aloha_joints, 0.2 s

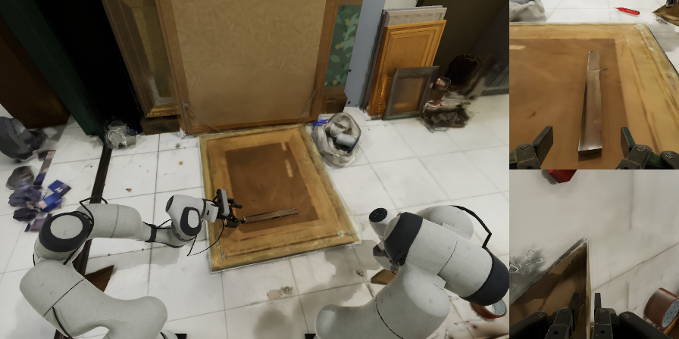R joints -35 18 -4 -139 -78 143 32, 327 -689 61, -20 -60 -77, 7 -80 60, 19. L joints -124 -64 115 -138 6 178 84, 524 24 98, 16 -80 -58, -98 -20 0, 76. Camera -44 -19 1165, 62 -1 -79, 0 -100 1
[-2.170, -1.112, 2.009, -2.403, 0.104, 3.105, 1.468, 0.86, -0.605, 0.308, -0.070, -2.431, -1.360, 2.502, 0.560, 0.22]

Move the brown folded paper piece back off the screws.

[-2.170, -1.112, 2.009, -2.403, 0.104, 3.105, 1.468, 0.86, -0.616, 0.308, -0.066, -2.430, -1.352, 2.512, 0.542, 0.21]
